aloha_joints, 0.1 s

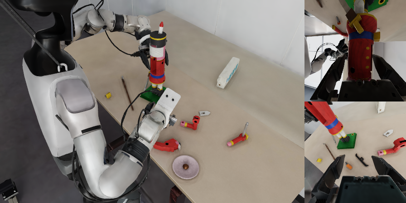R joints 2 -52 -8 -35 76 49 -2, 262 -121 75, 61 57 -54, 47 -82 -33, 69. L joints -101 39 -122 50 81 18 81, 334 15 156, -15 -85 -51, 99 -17 -2, 65. Camera -66 -547 624, 40 61 -69, 83 -56 0
[-1.761, 0.674, -2.132, 0.879, 1.405, 0.318, 1.414, 0.81, 0.032, -0.902, -0.131, -0.618, 1.324, 0.851, -0.041, 0.86]

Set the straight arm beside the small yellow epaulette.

[-1.759, 0.685, -2.127, 0.908, 1.400, 0.318, 1.450, 0.83, 0.032, -0.902, -0.131, -0.618, 1.324, 0.851, -0.041, 0.85]
